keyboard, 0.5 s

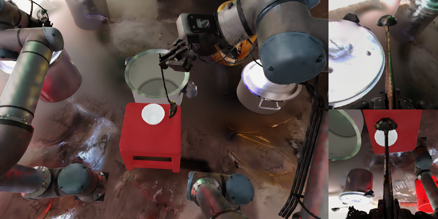R 6 360 362, -73 67 13, -18 0 -98, 19. L -539 554 723, -4 80 60, 81 -32 49, 19. Camera 996, 1 86 50, 100 -1 0

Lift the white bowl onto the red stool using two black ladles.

R> x19 L> a79 f21 s19 k2 e1 j10 x18
